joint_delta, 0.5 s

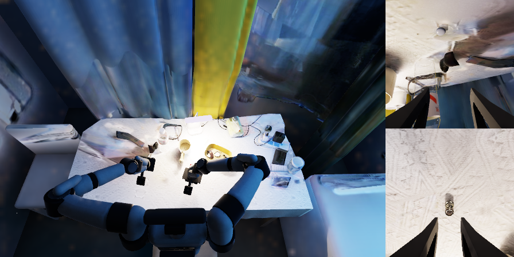R joints -77 35 -105 -106 -25 0 -50, 308 -59 50, 0 0 -100, 30 96 0, 24. L joints -77 72 -92 -127 -77 -23 -46, 378 191 170, 52 8 -85, 13 98 17, 44. Camera -138 -41 1267, 55 -2 -83, -2 -100 1

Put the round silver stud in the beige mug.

R544474489534474518517501 L500500500500500500500501
